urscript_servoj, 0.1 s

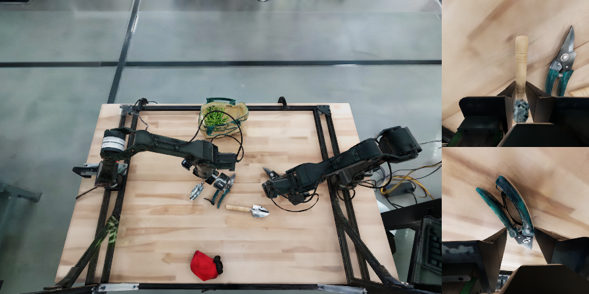R joints 13 90 40 -38 19 -103, 6 -216 28, 32 13 -94, -41 91 -1, 46. L joints 2 120 86 -59 0 -54, 11 81 44, -1 3 -100, -55 -84 -2, 16. Camera -260 11 925, 42 1 -91, 0 -100 -1
servoj([0.2300, 1.5628, 0.6981, -0.6570, 0.3368, -1.7914]) # right
rq_move(110) # right
servoj([0.0320, 2.0881, 1.4982, -1.0215, 0.0049, -0.9500]) # left
rq_move(206) # left

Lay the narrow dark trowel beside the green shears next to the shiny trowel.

servoj([0.2296, 1.5804, 0.6777, -0.6189, 0.3372, -1.7885]) # right
rq_move(236) # right
servoj([0.0222, 2.1463, 1.5154, -0.9856, 0.0044, -0.9018]) # left
rq_move(255) # left
